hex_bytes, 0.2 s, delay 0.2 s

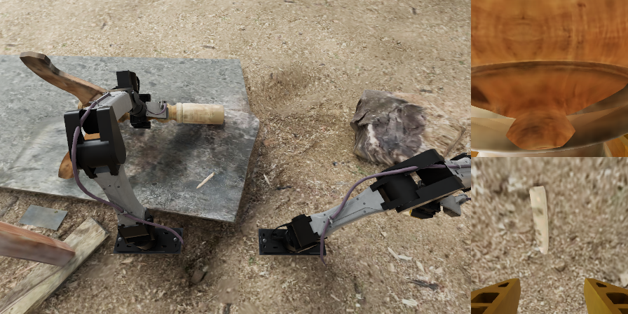R 603 806 269, 1 100 -6, -34 -5 -94, 45. L -344 761 625, -4 87 49, 1 49 -87, 70. Camera 838, 0 87 49, 100 0 0

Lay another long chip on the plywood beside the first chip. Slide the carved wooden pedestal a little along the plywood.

8087FF7FE7F48128048227FB7FB7FF8008008005BF
